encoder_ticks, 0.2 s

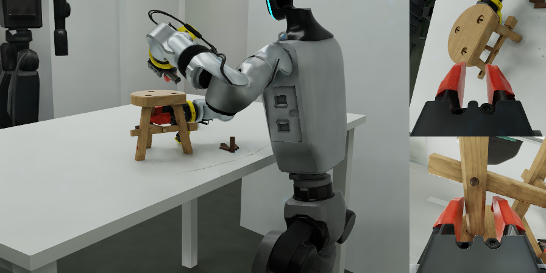R joints -70 -19 103 49 -97 47 -20, 365 78 87, 41 91 -1, -89 40 -22, 30. L joints 26 78 57 -30 -40 9 -64, 225 183 214, 56 -66 -50, -77 -19 -61, 20. Camera -548 1095 352, 57 -79 -23, -81 -59 1
1248,1832,3220,2606,948,2579,1823,30,2345,2937,2700,1707,1594,2150,1315,20

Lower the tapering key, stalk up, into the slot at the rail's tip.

1246,1763,3235,2522,921,2614,1857,31,2334,2962,2734,1719,1569,2181,1296,26
